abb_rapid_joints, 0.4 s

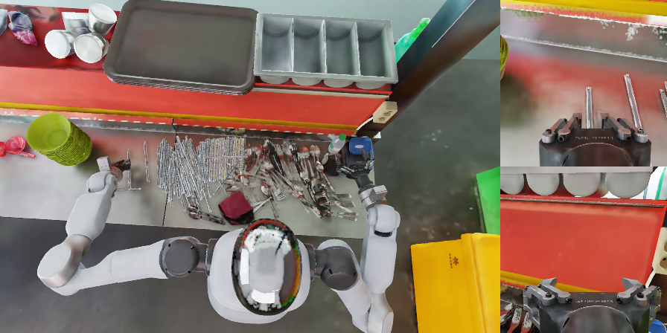R joints -104 57 71 134 41 -33 -23, 425 -339 280, 93 26 -25, 28 -96 3, 102. L joints 150 -15 -83 -92 -89 23 -3, 413 642 36, 60 13 -79, 21 -98 0, 26. Camera 15 37 1315, 30 1 -95, 5 -100 1
T_ROB_R: MoveAbsJ [-103.6,57.4,71.1,134.0,41.4,-33.1,-22.9], vmax, fine, tool0;
T_ROB_R: g_MoveTo 101.8;
T_ROB_L: MoveAbsJ [149.6,-15.0,-82.6,-91.7,-88.8,23.3,-2.8], vmax, fine, tool0;
T_ROB_L: g_MoveTo 26.0;

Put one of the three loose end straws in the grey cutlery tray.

T_ROB_L: MoveAbsJ [149.5,-13.7,-81.6,-90.4,-89.4,22.4,-2.6], vmax, fine, tool0;
T_ROB_L: g_MoveTo 24.8;
